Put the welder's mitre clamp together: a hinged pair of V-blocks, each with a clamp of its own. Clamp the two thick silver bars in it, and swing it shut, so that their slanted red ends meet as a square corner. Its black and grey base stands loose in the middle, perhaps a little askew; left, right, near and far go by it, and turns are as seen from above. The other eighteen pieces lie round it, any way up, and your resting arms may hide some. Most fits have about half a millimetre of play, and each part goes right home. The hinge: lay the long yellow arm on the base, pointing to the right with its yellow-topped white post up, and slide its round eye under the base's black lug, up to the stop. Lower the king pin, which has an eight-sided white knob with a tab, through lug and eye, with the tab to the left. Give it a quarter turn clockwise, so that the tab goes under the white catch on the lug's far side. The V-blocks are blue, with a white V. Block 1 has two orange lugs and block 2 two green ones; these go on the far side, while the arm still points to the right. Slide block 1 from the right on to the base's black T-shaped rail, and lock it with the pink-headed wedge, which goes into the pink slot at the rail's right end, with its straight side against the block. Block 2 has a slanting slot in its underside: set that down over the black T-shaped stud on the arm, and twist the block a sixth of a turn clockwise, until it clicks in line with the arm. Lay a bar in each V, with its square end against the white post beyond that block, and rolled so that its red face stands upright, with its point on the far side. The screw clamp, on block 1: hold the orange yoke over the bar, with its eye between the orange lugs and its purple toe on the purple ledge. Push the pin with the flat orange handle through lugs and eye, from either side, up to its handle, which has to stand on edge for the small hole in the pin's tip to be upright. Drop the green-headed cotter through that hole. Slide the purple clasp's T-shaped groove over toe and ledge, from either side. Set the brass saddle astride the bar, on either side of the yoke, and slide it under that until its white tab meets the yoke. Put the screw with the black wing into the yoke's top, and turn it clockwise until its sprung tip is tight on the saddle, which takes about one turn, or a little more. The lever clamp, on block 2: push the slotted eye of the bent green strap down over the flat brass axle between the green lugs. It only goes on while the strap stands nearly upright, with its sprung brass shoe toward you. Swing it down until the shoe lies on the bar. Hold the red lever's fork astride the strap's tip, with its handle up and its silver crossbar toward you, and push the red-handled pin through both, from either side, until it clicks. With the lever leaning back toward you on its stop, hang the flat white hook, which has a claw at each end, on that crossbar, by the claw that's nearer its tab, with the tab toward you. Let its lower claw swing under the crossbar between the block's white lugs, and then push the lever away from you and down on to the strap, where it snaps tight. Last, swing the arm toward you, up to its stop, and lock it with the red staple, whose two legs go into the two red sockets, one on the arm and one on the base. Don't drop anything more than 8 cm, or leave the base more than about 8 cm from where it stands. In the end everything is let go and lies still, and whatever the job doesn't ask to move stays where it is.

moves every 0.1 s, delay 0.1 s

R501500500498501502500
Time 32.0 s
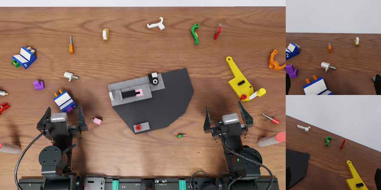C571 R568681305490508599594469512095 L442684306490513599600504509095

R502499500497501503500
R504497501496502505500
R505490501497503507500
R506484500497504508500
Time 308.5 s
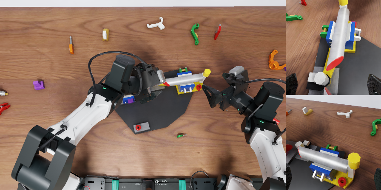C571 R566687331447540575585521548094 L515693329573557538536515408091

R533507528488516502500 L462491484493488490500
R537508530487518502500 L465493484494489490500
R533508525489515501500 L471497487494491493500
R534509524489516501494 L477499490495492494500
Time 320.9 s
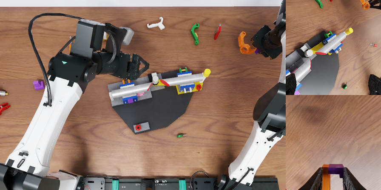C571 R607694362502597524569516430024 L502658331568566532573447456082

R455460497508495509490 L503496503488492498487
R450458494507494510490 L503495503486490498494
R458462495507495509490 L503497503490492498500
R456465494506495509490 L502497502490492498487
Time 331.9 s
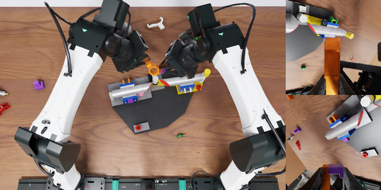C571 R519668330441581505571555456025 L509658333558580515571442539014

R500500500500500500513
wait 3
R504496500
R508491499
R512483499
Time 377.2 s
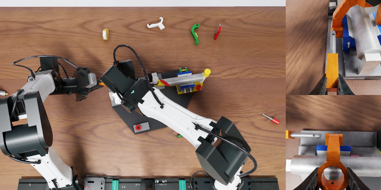C571 R491700327489587548598501522030 L467710334584549524523508403012

L503510497496500500490
L503510497496500500490
L503510496496501500490
L503509497496501500490
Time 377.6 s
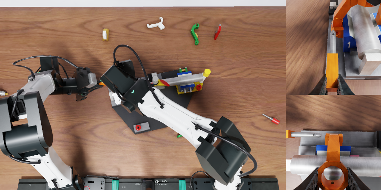C571 R491700327489587548598501522030 L467711334584549524523507403012

L503509497496501500490
L503509497496501500490
L503509498496501500490
L502509498496501500490
L502509498497501500490
L502509499497501500490
L502509498497501500490
L503509498497501500490
L503509498497501500490
L503509497496501500490
L503509497496501500490
L503509497496501500490
L503509498496501500490
L502509498497501500490
L502509499497501500490
L501508499
L501508499
L501507499
L501507499
L501507500
L501506499
L500505499
L501506499
L501507500
L501507500
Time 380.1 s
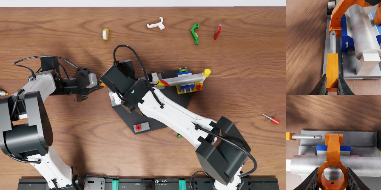C571 R491700327489587548598501522030 L468711333584549523523506403012

L501507499
L501507499
L501507499
L501507499
L501507499
L501507499
L501506499
L501504500
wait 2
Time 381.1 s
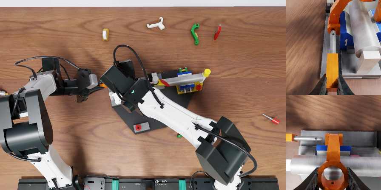C571 R491700327489587548598501522030 L468713333584550522522505403012

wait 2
L501501501
L501501501
L501501501
L501501501
L501502501
L501501502
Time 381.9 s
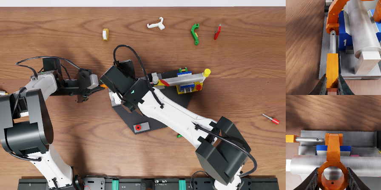C571 R491700327489587548598501522030 L468713333584550521522505403012

hold
hold
hold
hold
hold
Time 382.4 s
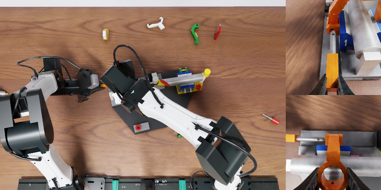C571 R491700327489587548598501522030 L469713333584550521522506402012

hold
hold
hold
hold
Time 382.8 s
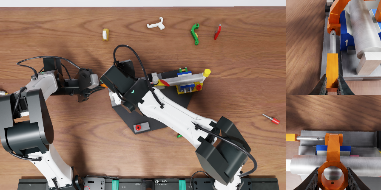C571 R491700327489587548598501522030 L468713333584550522522505403012

hold
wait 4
L501501500
hold
L502501500
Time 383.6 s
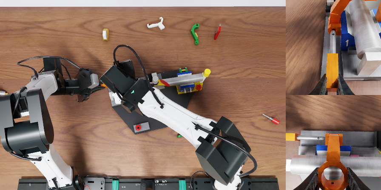C571 R491700327489587548598501522030 L469713333584550522522505403012

L502500499
L503500499
L503500499
L502500499
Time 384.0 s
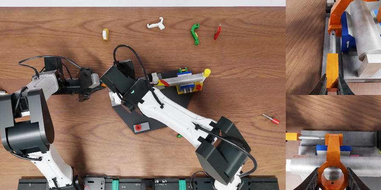C571 R491700327489587548598501522030 L469713334584550521522505403012

L502500499
hold
hold
hold
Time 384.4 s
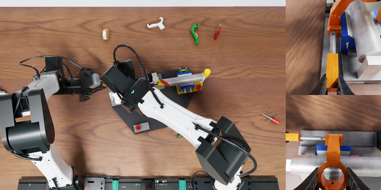C571 R491700327489587548598501522030 L470713334584550521522505403012

hold
L503498499
L506497500500501499490
L508496500
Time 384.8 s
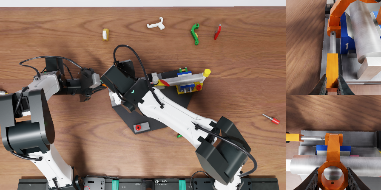C571 R491700327489587548598501522030 L471713334585549521522505403012

L508495499501501498490
L507495499
L507495499
L508495499
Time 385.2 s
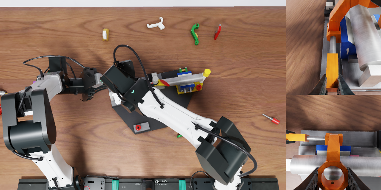C571 R491700327489587548598501522030 L473713334585548521521505402012

L509494499
L506494498
L507494498
L508494499
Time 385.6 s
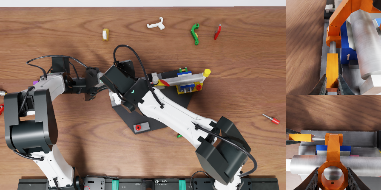C571 R491700327489587548598501522030 L475713335586547521521505402012

L509494499
L508494499
L510494500
L513494500
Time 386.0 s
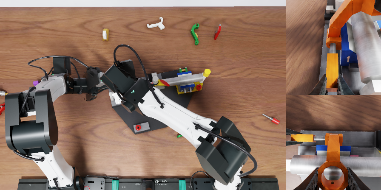C571 R491700327489587547598501522030 L476713335585547522523503403012

L515494501
L500500500500500500490
hold
hold
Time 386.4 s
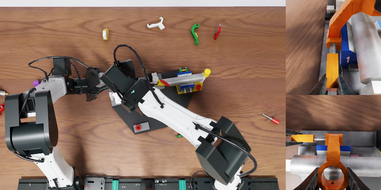C571 R491700327489587547598501522030 L476713335585547523524504403012

hold
L504498500
L506497501501502500490
L509495501501503501490
L511494501501504501490
L512493501501504501490
L515493502501504501490
L517494502502504500490
L513494500
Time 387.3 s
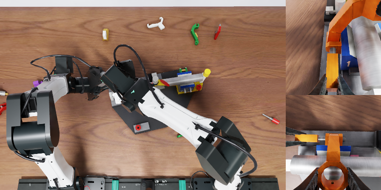C571 R491700327489587547598501522030 L479713335585549521521505402012

L511494499
L511494499
L510495499
L507495498
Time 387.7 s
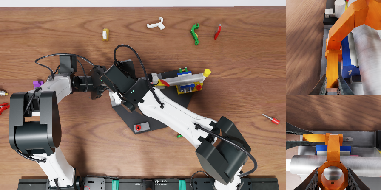C571 R491700327489587547598501522030 L480713336585549521521505402012

L507495498
L507495498
L507495498
L507495498
L507495498
L507495498
L507495498
L503495500501501500490
L498495502500500500490
L498495502500500500514
L499495502501500500512
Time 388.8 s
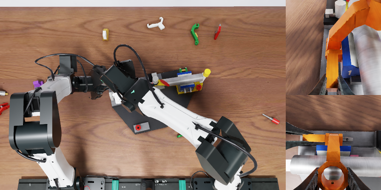C571 R491700327489587547598501522030 L480713336585549521522504402013

L499495503501501500509
L499495503
L498495504
L498494505503500500500
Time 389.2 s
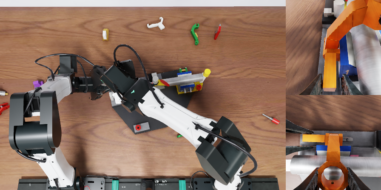C571 R491700327489587547598501522030 L480713335585549520522502402023

R500500500501500500525 L498494506503500500500
R500500500501500500525 L498494505503501500500
R501501500501501500520 L498494505
R503502500 L498494505503500500500
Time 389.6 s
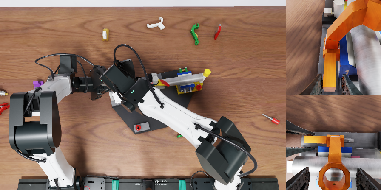C571 R490700328488587548598502522053 L480713335585549520522502402023

R503502500 L498494505
R504502499 L498494505
R505495496 L493492503
R506488492499500499500 L487490501
R510480485499498497500 L481483500503501500500
R510470481500495496500 L476475502506500500500
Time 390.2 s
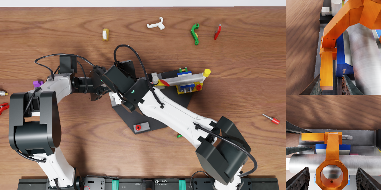C571 R493701325491589545598499522053 L479713334585550518521499402023

R511469481501491495500 L478462505508500500521
R511474482502487493500 L483450507509500500521
R509482487502488494500 L489451511511500500510
R514490484500485490500 L490452510510499500540
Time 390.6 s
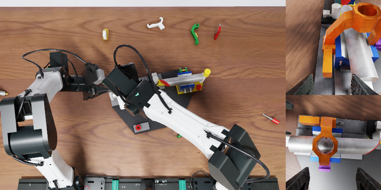C571 R496693320491590544595494531053 L475704334585550518522499402043

R520497480498482487500 L488454507507498500540
R525502477497479484500 L487458506507498500530
R526505477496477484500 L488461508508498500512
R526509478495476484500 L491472506507499500506
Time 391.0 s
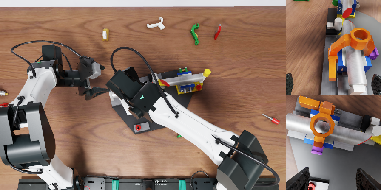C571 R502693315495592539587484548053 L473695334584550520524499403094

R527511478495476484500 L493479505507499500500
R527513479495476484500 L493484504506499500500
R528514480494476484500 L494484503506499500500
R528515481494475485495 L494485502505499500500
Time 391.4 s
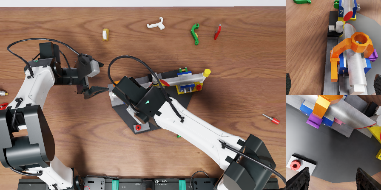C571 R508696309500594533570476567053 L473694335584550520524500403094

R529516481493475485495 L494485502505499500500
R530517482492475486493 L494485502505500500500
R529517482492475486500 L494486502505500500500
R530518481491475487494 L493485503506499500500
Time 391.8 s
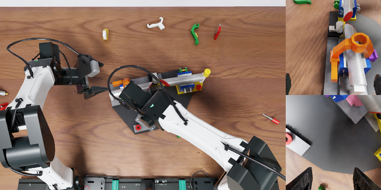C571 R515701304506596526548475584045 L473693334584550520523500403094

R530518480491475487500 L493485504506499500500
R530518480490475488495 L494486503505499500500
R530518479490475488500 L494486503505499499500
R530517478489475489494 L494486503505499499500
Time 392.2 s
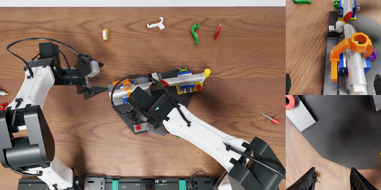C571 R522707299511597519524479595039 L472693334584550521524500403094

R530516478489475489500 L494486503505499500500
R528514479489476491500 L494486503505499500500
R526512480490478492500 L494486503505499500500
R521509483492483494500 L494486503505499500500
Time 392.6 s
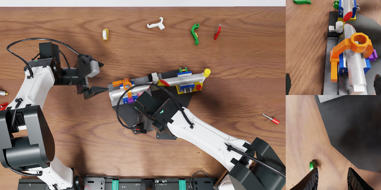C571 R529711294516598513500487599034 L473693334584550521524500403094

R519507485493486495500 L494486503505499500500
R518506486493488495500 L495487502504500500500
R517506486494490495500 L497491502503500499500
R516505487494491496500 L499495502
